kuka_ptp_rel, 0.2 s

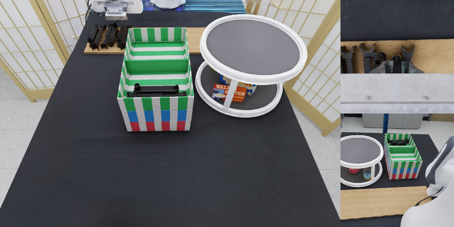R joints -16 6 -17 -161 -9 158 19, 278 -186 80, -17 0 -98, -2 100 0, 18. Camera 1133 71 566, -59 -3 -81, -5 100 0

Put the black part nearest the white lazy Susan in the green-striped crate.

PTP_REL {A1 -0.28, A2 3.28, A3 0.77, A4 0.44, A5 1.51, A6 2.80, A7 -0.81}
GRIP(17.7)
